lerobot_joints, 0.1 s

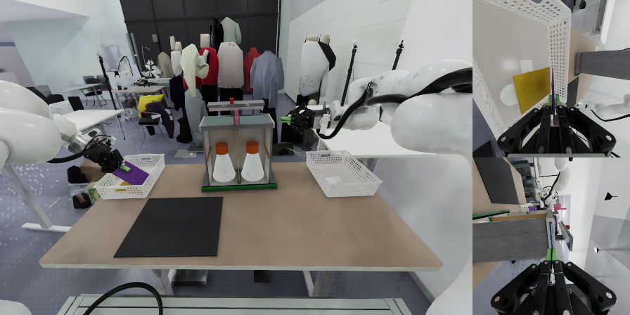R joints -6 35 0 -81 88 82 156, 697 -207 291, -5 100 2, 0 -2 100, 0. L joints 3 35 28 -86 -57 86 42, 634 489 99, 2 -75 -66, 2 -66 75, 5. Camera -102 -43 547, 88 4 -47, 3 -100 -4
{"right_j1.pos": -5.8, "right_j2.pos": 34.6, "right_j3.pos": -0.4, "right_j4.pos": -80.9, "right_j5.pos": 87.5, "right_j6.pos": 82.3, "right_j7.pos": 155.5, "right_grip.pos": 0, "left_j1.pos": 2.9, "left_j2.pos": 34.9, "left_j3.pos": 27.9, "left_j4.pos": -85.6, "left_j5.pos": -56.8, "left_j6.pos": 85.9, "left_j7.pos": 41.9, "left_grip.pos": 6}

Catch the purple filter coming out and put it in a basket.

{"right_j1.pos": -5.8, "right_j2.pos": 34.6, "right_j3.pos": -0.4, "right_j4.pos": -80.9, "right_j5.pos": 87.5, "right_j6.pos": 82.3, "right_j7.pos": 155.6, "right_grip.pos": 0, "left_j1.pos": 3.1, "left_j2.pos": 36.1, "left_j3.pos": 27.5, "left_j4.pos": -86.2, "left_j5.pos": -57.4, "left_j6.pos": 87.2, "left_j7.pos": 43.2, "left_grip.pos": 0}
